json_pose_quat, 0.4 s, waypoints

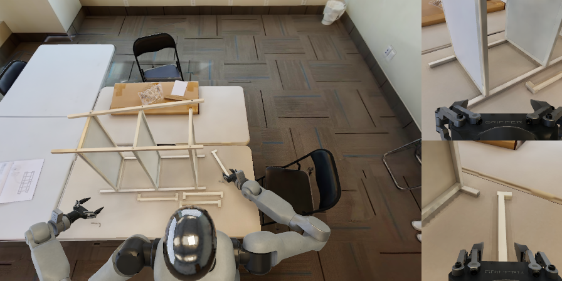R 525 -161 61, 67 36 -64, 48 -88 1, 50. L 298 576 150, 69 -42 -59, -51 -86 2, 102. Camera -97 -46 1387, 55 -1 -84, -1 -100 1
{"right": {"position": [0.525, -0.161, 0.061], "rotation": [0.102, -0.877, -0.227, -0.410], "gripper": 0.050}, "left": {"position": [0.298, 0.576, 0.150], "rotation": [0.126, 0.861, -0.232, 0.434], "gripper": 0.102}}

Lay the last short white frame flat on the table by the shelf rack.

{"right": {"position": [0.534, -0.165, 0.063], "rotation": [0.099, -0.880, -0.214, -0.413]}}
